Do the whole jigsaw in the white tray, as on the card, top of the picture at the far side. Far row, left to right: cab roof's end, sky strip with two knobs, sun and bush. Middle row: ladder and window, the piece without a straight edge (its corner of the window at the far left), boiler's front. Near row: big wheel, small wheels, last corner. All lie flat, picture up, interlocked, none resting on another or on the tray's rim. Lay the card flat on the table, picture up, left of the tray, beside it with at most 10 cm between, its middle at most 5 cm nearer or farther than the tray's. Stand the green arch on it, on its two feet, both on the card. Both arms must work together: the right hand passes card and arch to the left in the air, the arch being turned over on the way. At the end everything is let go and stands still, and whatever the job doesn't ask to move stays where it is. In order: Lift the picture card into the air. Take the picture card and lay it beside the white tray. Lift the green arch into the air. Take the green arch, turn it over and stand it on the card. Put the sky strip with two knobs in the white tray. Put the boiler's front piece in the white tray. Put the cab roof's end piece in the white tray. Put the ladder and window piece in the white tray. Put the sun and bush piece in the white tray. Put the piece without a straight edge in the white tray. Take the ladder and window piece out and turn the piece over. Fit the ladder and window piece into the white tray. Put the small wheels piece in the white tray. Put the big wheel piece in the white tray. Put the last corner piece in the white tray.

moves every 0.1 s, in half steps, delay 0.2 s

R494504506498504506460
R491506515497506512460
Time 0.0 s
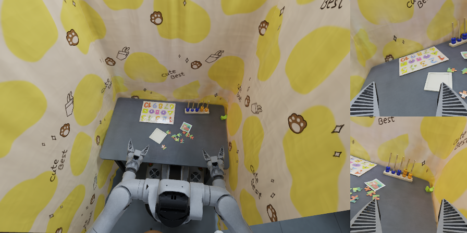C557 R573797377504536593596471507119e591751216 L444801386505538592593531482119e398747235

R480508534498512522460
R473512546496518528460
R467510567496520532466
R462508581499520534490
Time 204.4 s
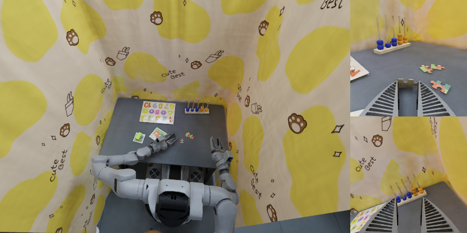C557 R578793393492517598591542500047e557779228 L509843421574529561563500423041e397757341

hold
hold
hold
hold
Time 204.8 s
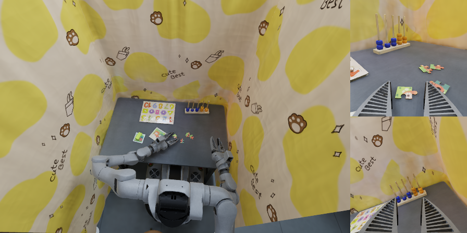C557 R578793393492517598591542500047e557779228 L510843421574529560563500423065e397757341

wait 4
L500494500
L500486500
L498476500498502500467
L498468502498502502467
L496462504493512509486
L496462504489524515500
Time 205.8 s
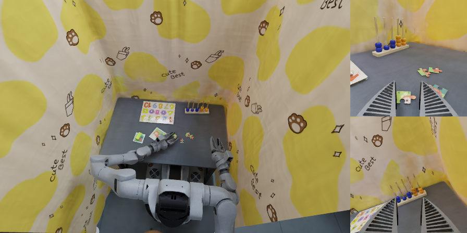C557 R578793393492517598591542500047e557779228 L510839421575530559562500422037e396754341

L493464511488536525500
L493472511484544533500
L491478517487554541500
L495486516489560547500
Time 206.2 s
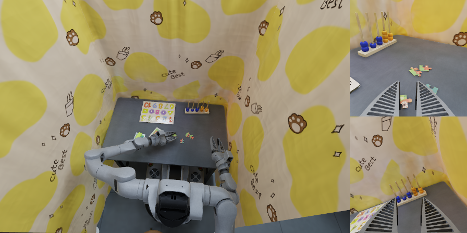C557 R578793393492517598591542500047e557779228 L510835419580546539544499410031e393742344

L500486520496566552500
L505484518500570556500e622454599
L509484515508570556500e637456588
L514492505512570553500
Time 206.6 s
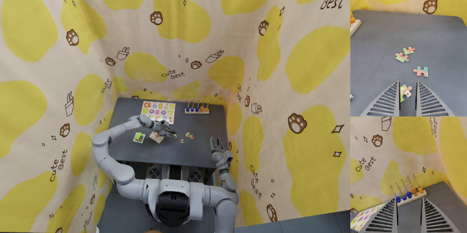C557 R578793393492517598591542500047e557779228 L507834420566575499499500400031e406729359

L515488507520570549500
L519482509525570542500
L514492505527562536500
L514498503528556530500e575450504
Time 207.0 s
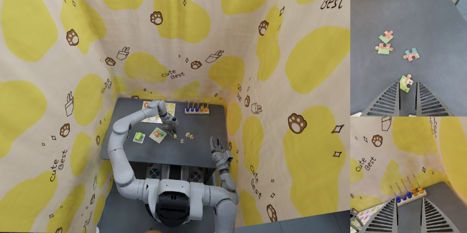C557 R578793393492517598591542500047e557779228 L505834421527595485452500412031e433720372

L510508499522544522500e556458500
L513504507519536515500
L510516501513522509500
L508524495504510504500
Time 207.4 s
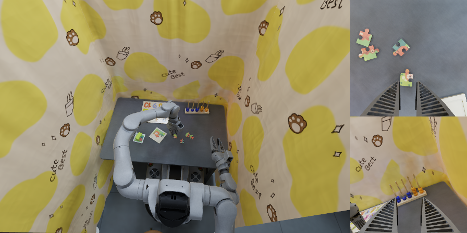C557 R578793393492517598591542500047e557779228 L506836422503600497424500435031e447713374

L504526498e522498498
L500530496e524496498
L508512497
L508508495
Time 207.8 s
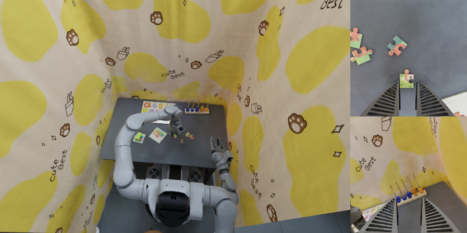C557 R578793393492517598591542500047e557779228 L506841423499600501420500440031e450713374

L506506494
L504504494
L503504492
L503504492
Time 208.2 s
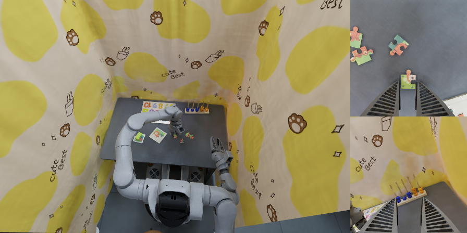C557 R578793393492517598591542500047e557779228 L506842423500600502420501440031e452712374

L503504492
L503504492
L504504494
L502502496
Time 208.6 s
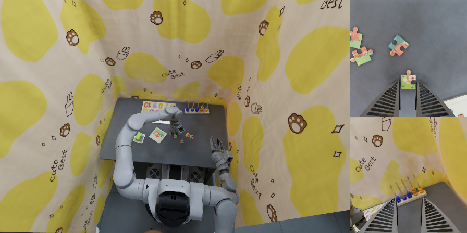C557 R578793393492517598591542500047e557779228 L507842423500600501420501440031e452713374

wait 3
L500504498
L500508498
L502508498
L502506500
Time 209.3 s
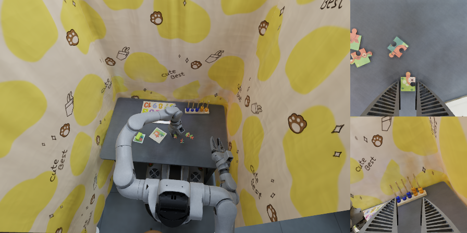C557 R578793393492517598591542500047e557779228 L507843422500600500420500440031e453713374

L500506502e514490499
L500506502e516488497
L502500506
L502502504
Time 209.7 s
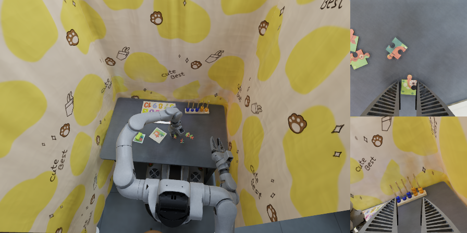C557 R578793393492517598591542500047e557779228 L507844421500600500420500440031e454713374

L502502504
L502504504
L500504504502500500495
L500504504502500500495e508494499
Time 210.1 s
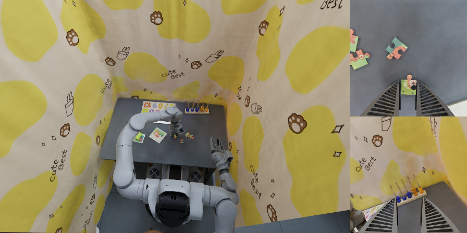C557 R578793393492517598591542500047e557779228 L507844422500600500420500440031e455712374

L500504502500500500495e508494499
L498502502500500500495
L498502502500500500495
L498502502502500500495
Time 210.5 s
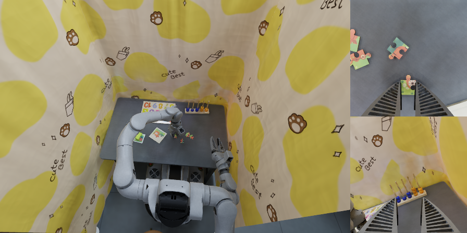C557 R578793393492517598591542500047e557779228 L507844422500600500420500440026e456712373

L498504500502500500507
hold
hold
hold
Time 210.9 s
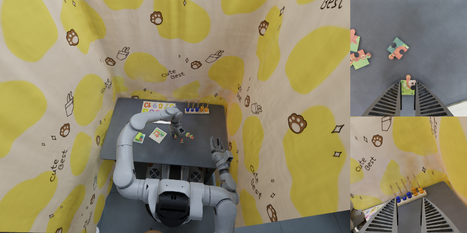C557 R578793393492517598591542500047e557779228 L507844422500600501420501440026e456711373

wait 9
L498500502500500502514
L498498502500500502505
L496500500
hold
L498502500
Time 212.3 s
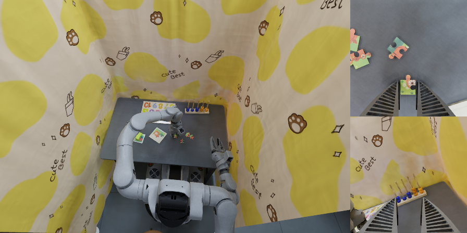C557 R578793393492517598591542500047e557779228 L507844422500600501420500440032e456711373

Le514494497
L498504500e514492497
hold
L498504500500500502495
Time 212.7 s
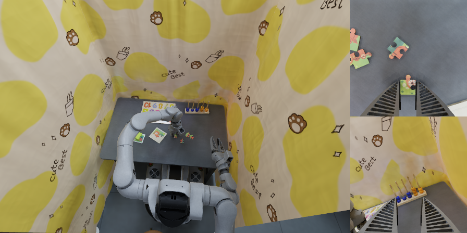C557 R578793393492517598591542500047e557779228 L507844422500600500420500440030e457711373

L498504500500500502495
L498504498500500500495
L496504498500500500495
L496504498500500500495
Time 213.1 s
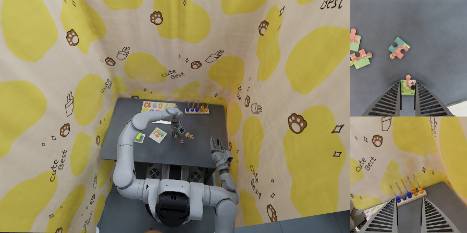C557 R578793393492517598591542500047e557779228 L508844422500600501420500440026e458710373

L496504498500500502495
L496504498500500502507
L496504498
L496504498
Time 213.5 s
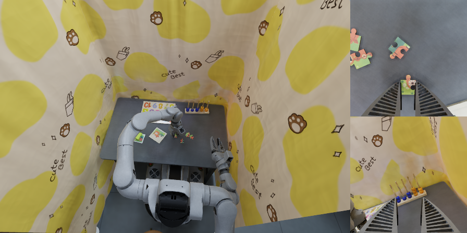C557 R578793393492517598591542500047e557779228 L508844422500600501420501440026e458710373

L496502498
L496504498
L496504498
L496504498
L496504498
L496502498
L496504498
L496504498
L496502498
L496504498
L496500498
L496496498
L494486498
L494478500500496500500
L486474505500486500500
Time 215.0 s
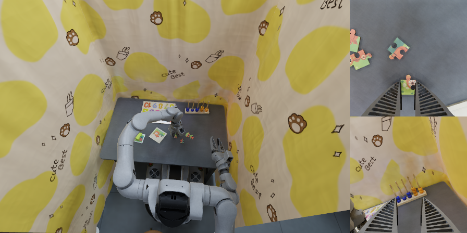C557 R578793393492517598591542500047e557779228 L508844422500600501420500441026e458710373

L481472507500480500500
L473474508502470500500
L468478506502462500500
L461486509502456500500e476478498
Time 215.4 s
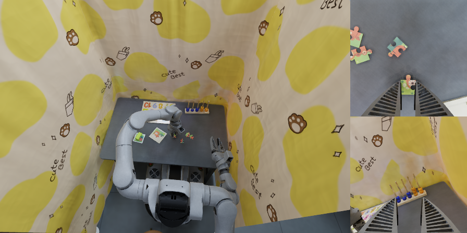C557 R578793393492517598591542500047e557779228 L505840421500600499426499433026e455707373

L455490509502450500500e474484498
L447492510502444502500
L444494508502440502500
L440496506502436502500
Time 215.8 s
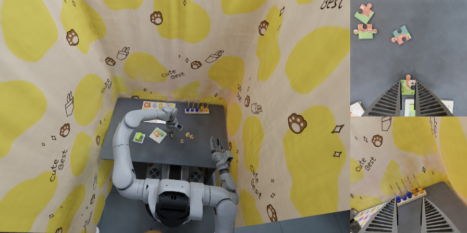C557 R578793393492517598591542500047e557779228 L499839421500600499447499415026e450703373

L438498505500434502500
L434500501500434502500
L434502501500432502500e442530498
L432504499498434502500e444538498
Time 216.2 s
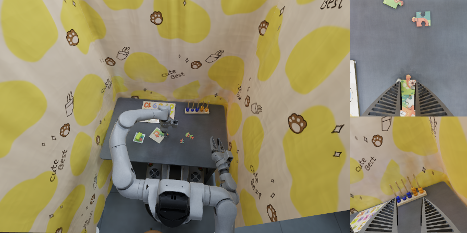C557 R578793393492517598591542500047e557779228 L488837422500600500495500400026e442704372

L425512490496434502500
L429510493498436502500
L429512491496440504500
L433518487496446504500e475512494
